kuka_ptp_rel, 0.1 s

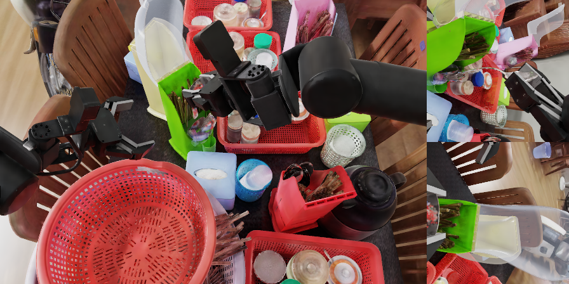R joints -76 -46 76 -110 -99 36 -40, 553 -59 342, 70 36 -61, 50 -87 5, 43. L joints -89 43 -119 -79 70 -17 -31, 545 61 276, 23 -88 -41, -97 -20 -11, 102. Camera 142 35 880, 46 -14 -88, -30 -95 0

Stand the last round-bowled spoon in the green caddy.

R: PTP_REL {A1 0.25, A2 0.85, A3 0.26, A4 1.81, A5 0.17, A6 -0.12, A7 0.39}
R: GRIP(31.8)
L: PTP_REL {A1 1.63, A2 -1.26, A3 0.60, A4 0.77, A5 2.00, A6 0.77, A7 3.60}
L: GRIP(103.1)
